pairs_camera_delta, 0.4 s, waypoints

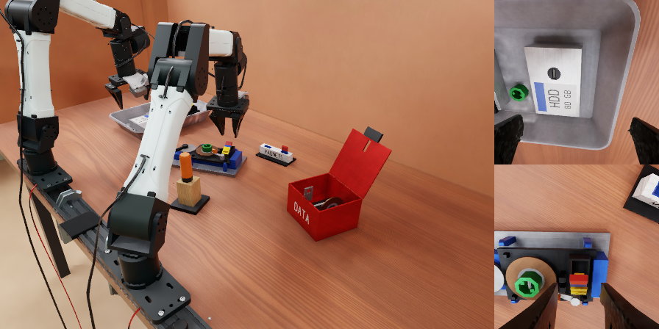R -49 -92 1009, 3 81 59, 95 15 -26, 37. L -367 -207 1174, 4 82 58, -72 42 -55, 86. Camera 521, 0 -87 -50

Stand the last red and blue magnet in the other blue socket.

R: position x=-4 y=+26 z=+11 rotation rx=-2.3 ry=-0.6 rz=+0.1 grip=-1 | L: position x=+0 y=+0 z=+0 rotation rx=+0.0 ry=-0.1 rz=+0.0 grip=+1
